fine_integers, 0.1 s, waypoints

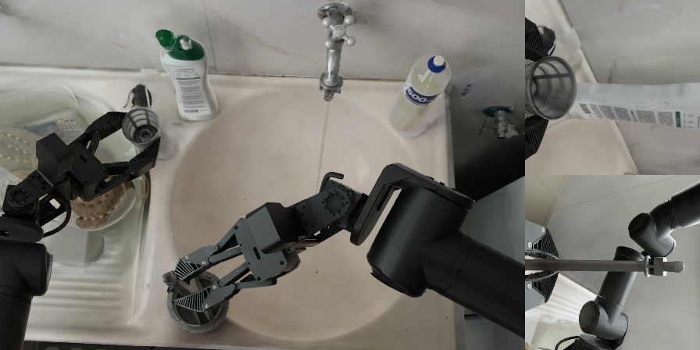R 232 104 214, -43 82 -37, 89 45 -5, 13. L 517 206 27, 68 -62 -38, -67 -74 2, 58. Camera 208 -8 997, 23 1 -97, 4 -100 0
23176,10449,21378,-10858,-17002,-6727,1267,51685,20595,2721,21645,-8193,14410,5836

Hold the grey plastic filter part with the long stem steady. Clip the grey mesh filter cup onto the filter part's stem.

23164,10420,21386,-10849,-16984,-6713,0,51029,21336,5766,21682,-8273,14605,1806
